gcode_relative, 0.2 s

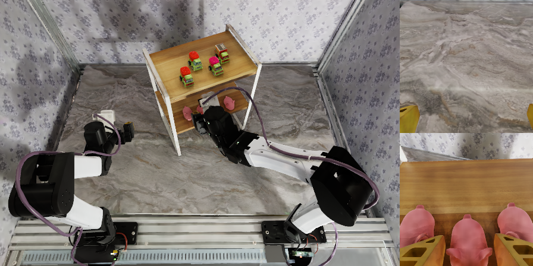R 359 -14 184, 85 34 -40, 38 -93 1, 40. L 380 321 69, 89 3 -45, 4 -100 2, 93. Camera -112 -4 852, 50 0 -86, -1 -100 -1

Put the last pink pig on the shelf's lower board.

T1 G91 G1 X-18.6 Y-8.2 Z-0.1 A-0.2 B0.2 C0.0 S40.4
T2 G91 G1 X0.0 Y0.0 Z0.0 A0.0 B0.0 C0.0 S93.0
